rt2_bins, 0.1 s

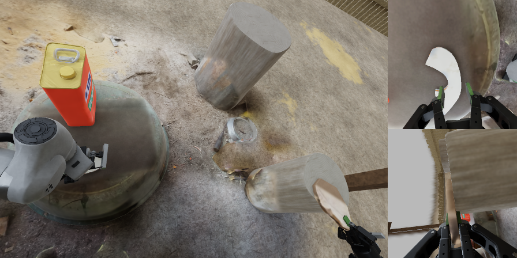R 419 -742 440, 77 63 3, 2 2 -100, 16. L 413 338 270, 0 0 -100, -93 -37 0, 50. Camera 292 112 1028, 48 -21 -85, 16 -93 32

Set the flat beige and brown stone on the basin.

0 128 128 132 128 128 128 254 128 128 128 128 128 128 111
